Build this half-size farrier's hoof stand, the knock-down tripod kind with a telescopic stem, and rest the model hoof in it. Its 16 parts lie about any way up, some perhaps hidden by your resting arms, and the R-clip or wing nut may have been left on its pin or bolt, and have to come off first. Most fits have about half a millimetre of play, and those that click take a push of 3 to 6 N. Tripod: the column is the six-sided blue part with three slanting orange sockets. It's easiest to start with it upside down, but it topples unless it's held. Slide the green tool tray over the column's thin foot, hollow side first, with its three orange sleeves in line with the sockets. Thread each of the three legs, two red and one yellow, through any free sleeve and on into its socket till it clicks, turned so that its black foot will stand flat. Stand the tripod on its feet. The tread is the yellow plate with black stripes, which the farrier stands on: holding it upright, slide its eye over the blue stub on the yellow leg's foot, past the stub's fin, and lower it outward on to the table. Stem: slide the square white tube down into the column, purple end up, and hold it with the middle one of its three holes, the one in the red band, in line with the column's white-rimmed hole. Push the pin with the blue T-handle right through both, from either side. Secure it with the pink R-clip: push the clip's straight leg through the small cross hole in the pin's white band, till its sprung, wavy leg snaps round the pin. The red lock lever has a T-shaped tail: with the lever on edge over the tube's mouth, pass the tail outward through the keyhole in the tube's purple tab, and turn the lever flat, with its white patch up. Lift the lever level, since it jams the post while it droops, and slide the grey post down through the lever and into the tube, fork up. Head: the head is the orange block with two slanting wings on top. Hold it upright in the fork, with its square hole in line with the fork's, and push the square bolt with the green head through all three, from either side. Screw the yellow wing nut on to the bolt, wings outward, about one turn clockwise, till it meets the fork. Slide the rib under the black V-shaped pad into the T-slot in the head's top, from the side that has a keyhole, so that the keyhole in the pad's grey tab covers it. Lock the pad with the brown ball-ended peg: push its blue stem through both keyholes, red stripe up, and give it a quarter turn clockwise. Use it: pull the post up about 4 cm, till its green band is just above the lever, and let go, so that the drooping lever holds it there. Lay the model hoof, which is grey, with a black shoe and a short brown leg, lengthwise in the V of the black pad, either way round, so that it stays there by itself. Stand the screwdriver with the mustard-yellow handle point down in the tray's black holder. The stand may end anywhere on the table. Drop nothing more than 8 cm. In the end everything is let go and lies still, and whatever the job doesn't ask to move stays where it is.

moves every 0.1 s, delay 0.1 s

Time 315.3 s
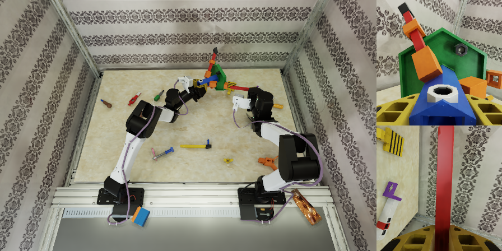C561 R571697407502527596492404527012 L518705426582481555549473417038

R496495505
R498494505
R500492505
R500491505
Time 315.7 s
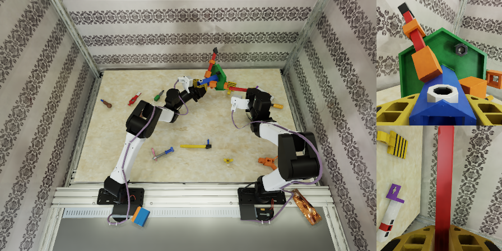C561 R570698407502528596491404528012 L518705426582481555549473417038

R500491505
R500491505
R500491505
R500492504
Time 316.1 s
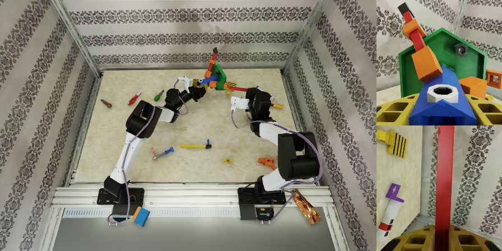C561 R570697407503527596491404528012 L518705426582481555549473417038

R500495502
hold
hold
hold
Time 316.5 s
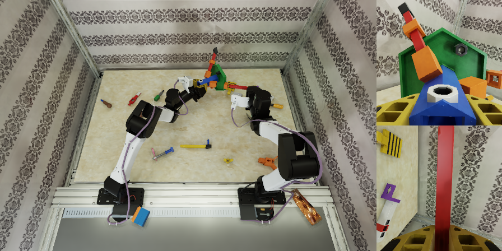C561 R570696408503526596493404527012 L518705426582481555549473417038

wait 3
R499499500
hold
R498500500
R498500501
R497501501
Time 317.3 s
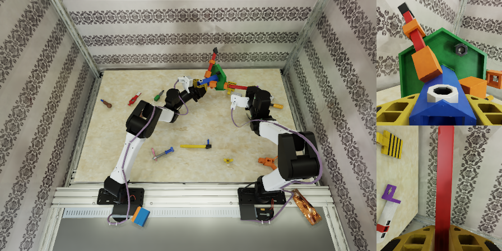C561 R570696408503527596493404527012 L518705426582481555549473417038

R497501502
R497502502
R497501503
R497501503
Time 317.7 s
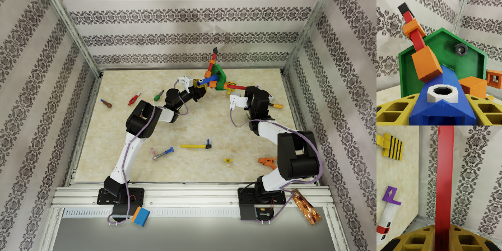C561 R569696408503527596493404527012 L518705426582481555549473417038

R496500503501500501490
R497501502
R497500502
R498499502
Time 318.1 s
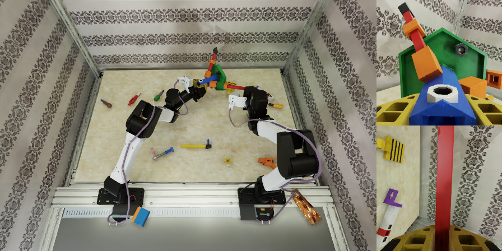C561 R567697409502528596493404528012 L518705426582481555549473417038

R498499502
R499499502
R499499502
R499499502
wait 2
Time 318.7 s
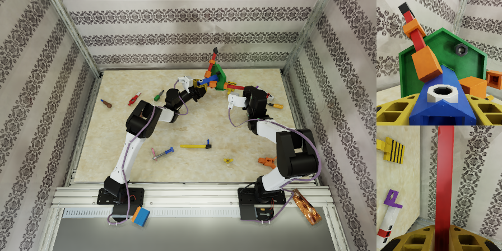C561 R567697409503528596493404528012 L518705426582481555549473417038

hold
hold
hold
hold
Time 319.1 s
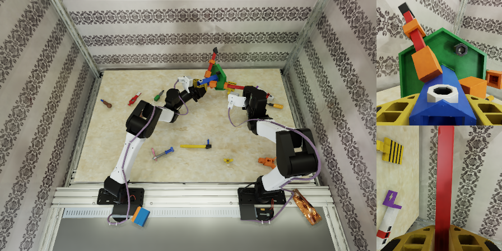C561 R567697409503527596494404527012 L518705426581481555549473417038

hold
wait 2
R500500499500500500506
R500500500
R498501500
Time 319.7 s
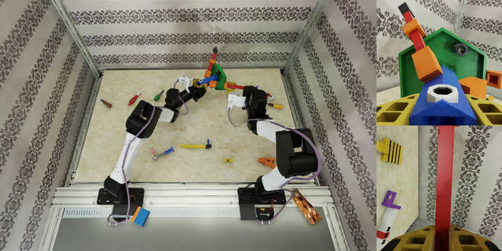C561 R567697409502526596494404526012 L518705426581481555549474417038

R497501501
R496502501
R495502502499499500500
R495502502
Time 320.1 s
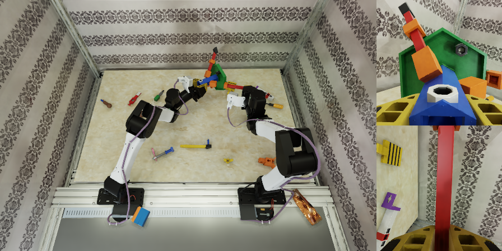C561 R566697410502526597493404526012 L518705426581481555549474417038

R494502503
R493502503
R493502503
R494502503
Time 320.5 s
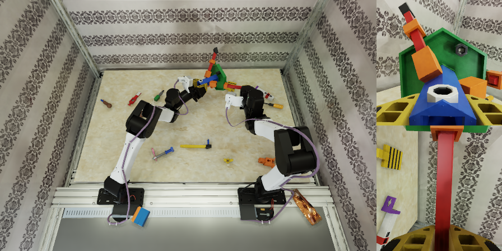C561 R563697410501526597493404526012 L518705426582481554549474417038

R494502503
R494502503
R494502503
R493502503
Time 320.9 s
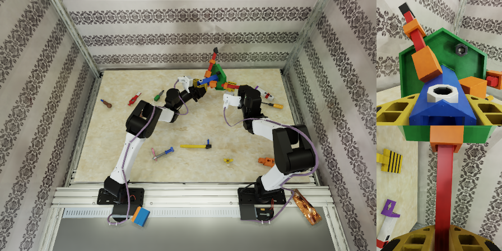C561 R561698411501526597492404526012 L518705426582481554549474417038

R493502503
R492502504
R493502504
R495502503
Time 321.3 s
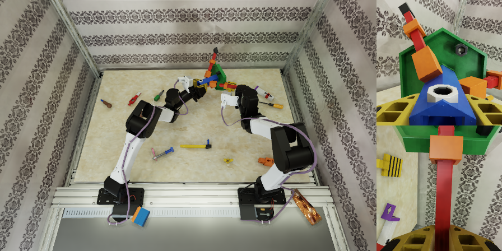C561 R558698412501526597492404526012 L518705426582481554549474417038

R496501502
R496501502
R496501503
R497501503
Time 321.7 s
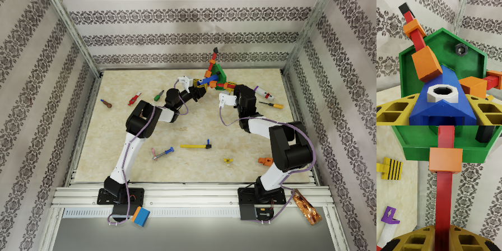C561 R557698413501526597492404526012 L518705426582481554549474417038

R499501502
hold
hold
hold
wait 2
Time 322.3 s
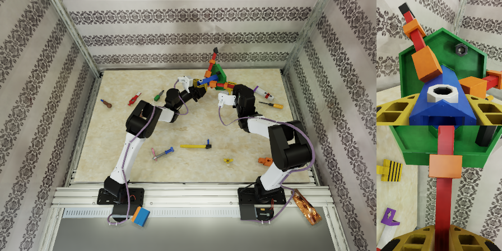C561 R556698413501526597492404526012 L518705426582481554549474417038

R499501500
R498502500
R497502500
R496503500498501500500
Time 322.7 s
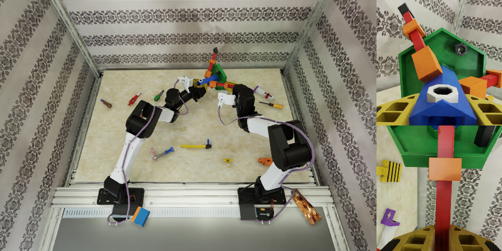C561 R556698413502526597493404526012 L518705426582481554549474417038

R495503500
R495503500
R495503501
R494503501
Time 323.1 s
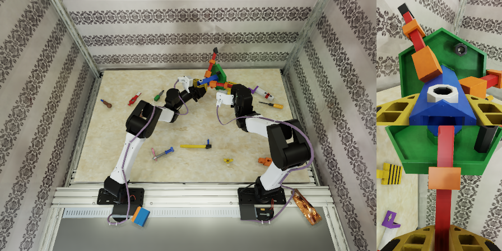C561 R554699414502527596493404527012 L518705426582481554549474417038

R493503502
R492503502 L501500499
R491503502 L502500498500501500490
R490503502 L503500497
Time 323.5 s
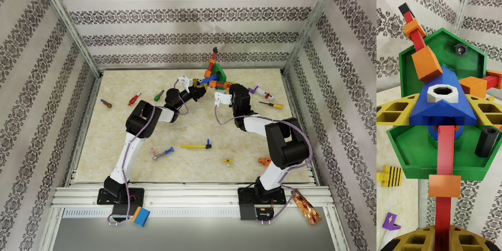C561 R552699414503527596493404527012 L518705426581481555550473417038

R492503501 L504499496500502500490
R492503501 L504499496
R491503501499498501500 L504499496
R490503501 L505499495
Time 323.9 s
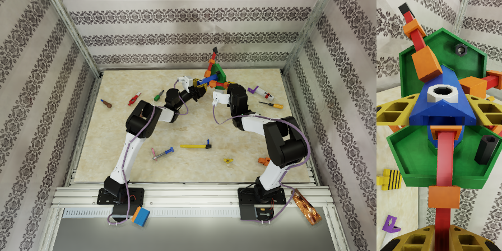C561 R550699415504527596493404527012 L517705426581481555550473418038

R490503501499497501500 L505500495500503500490
R490503501499497501500 L505500495500503500490
R491503500499497501500 L506500494500503500490
R492503500499497501500 L506500494500504500490
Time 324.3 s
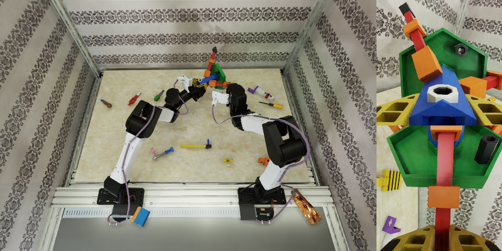C561 R550699415504526596494404527012 L517705427581481556550473418038

R492503500499497501500 L506499494500504500490
R492503500499497501500 L506499494500503500490
R493503500 L506499494501503500490
R493502500 L505499495501503500490
R494501500 L505498495501503500490
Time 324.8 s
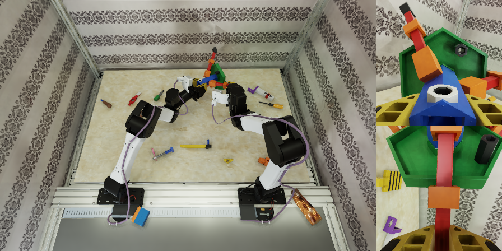C561 R549700415504527596494404527012 L517705427581481556550473418038

R494501500 L505498495501503500490
R494501500 L505498495501503500490
R495501499 L505498495501503500490
R495501499 L505498495501503500490
R497501499 L504498496
L501498499
L501498499
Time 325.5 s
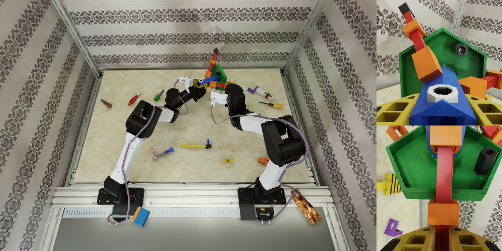C561 R548700415503527596494404527012 L518705426582481554548473417038

L501498499
L501498499
L501498499
L501498499
L501498499
L501498499
L501498499
L501498499
R500499500500499499532
R499499500500499499532
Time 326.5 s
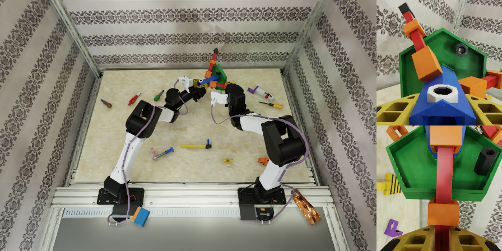C561 R548700415502527596494404528018 L518705425583481553548473416038

R503499500500501499518 L498498503
R506499500500503498500 L489498512500494499490
R507499500500504498500 L486497514501493499490
R507499500500504498500 L486497513501494499490
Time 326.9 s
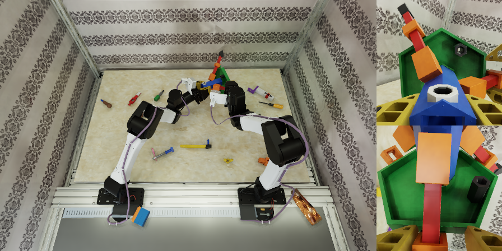C561 R546700415499528596494404528043 L522705422586482549543473414038

R507498496500503498500 L486497513501494499490
R506497492500503498500 L487498512500494499490
R506495480500503499500 L491498510500495499490
R506493469499503499500 L492499509500495499490
R507496461495506503507 L493500509499496500490
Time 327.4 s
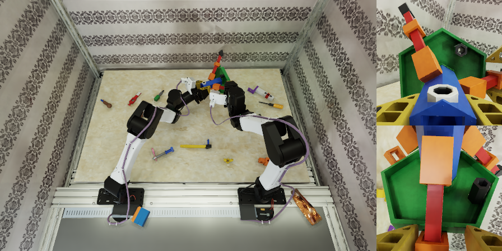C561 R545699413497527596494404527043 L522705422585481549543474414038

R509501461491510507507 L493501508499496500490
R510513463483515514500 L493502508498496500490
R511526463475518520500 L495502507498496500490
R512534462470521524500 L497503505498497500490
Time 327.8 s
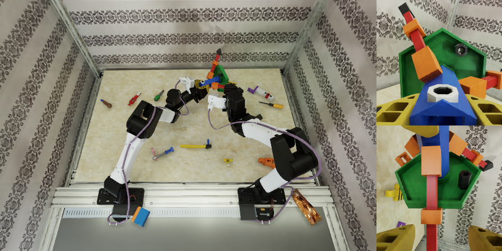C561 R542695404497532595503405532049 L520704424584480551545474415038

R511531463468523526500 L498503504
R510526461468525528500 L499503503
R510525459468525528500 L500503502
R508526456467524529500 L500503502
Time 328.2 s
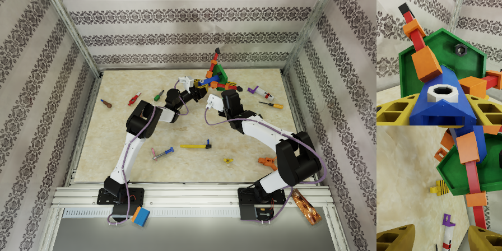C561 R541702396500557582533422554049 L519704425583480552547474416038

R505528453466523530500 L501503501
R503526453466523530500 L501503501
R502524453466523530500 L501503501
R502522454466523530500 L501503501
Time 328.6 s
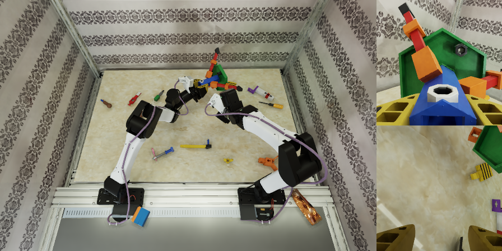C561 R539708385494578563562454563049 L519704425583480552547474416038

R502521455465522530500 L501503501
R500521454465522531500 L501503501
R497519455466521531500 L501503501
R495519454466520531500 L501503500
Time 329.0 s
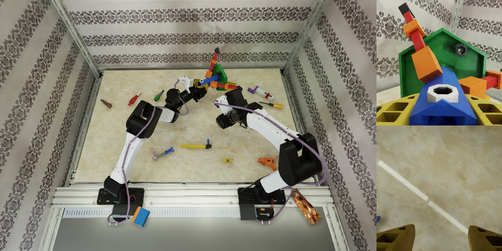C561 R538713376478589541582494556049 L519704425583480553547474416038

R495522451464520531500 L501503500
R495525447463519531500 L501503500
R494523447463519531500 L501502500
R492520449464518531500
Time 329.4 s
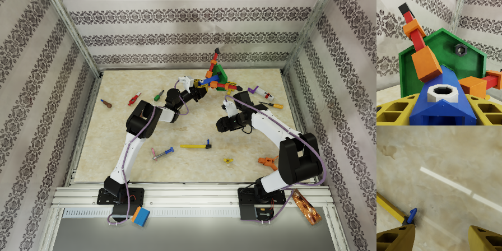C561 R536718368456587522587534537049 L519705425583481553547473416038

R491515454466518531500
R491510463472515527500
R491507470477513523500
R493503479484509517500
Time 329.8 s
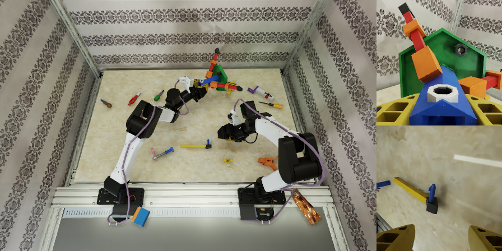C561 R535723357437577507577563509049 L519705425583481553547473416038

R496502483488506511500
R499502487491504507500
R501503488493503504500
R503505488493502503500
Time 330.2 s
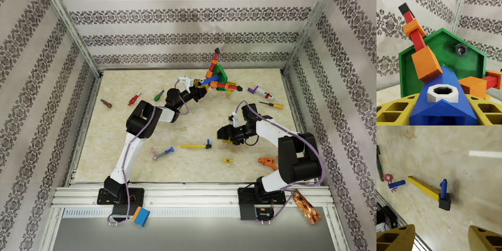C561 R533722355429570505571571501049 L519705425583481553547473416038

R503506487493502502500
R504506487493502501500
R503505489494502501500
R502502492496501501500
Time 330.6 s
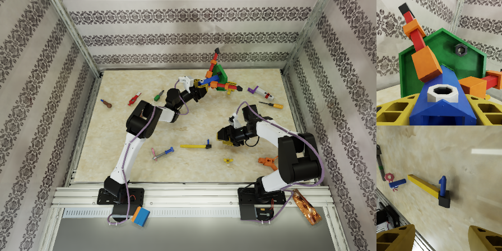C561 R533723354428569504569572498049 L519705425583481553547473416038

R501501495
R501500496
R500500497
R500500498
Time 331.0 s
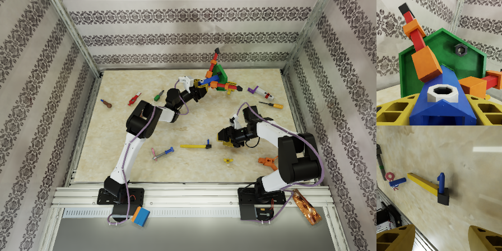C561 R533723353427569503569573496049 L519705425583481553547473416038

R501500498
hold
hold
hold
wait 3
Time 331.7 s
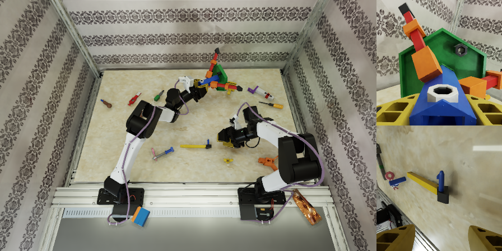C561 R533723353427569503569573495049 L519705425583481553547473416038

R494506500500500500495
R489510500501500500495
R489510501501500500492
R487510505503499500492
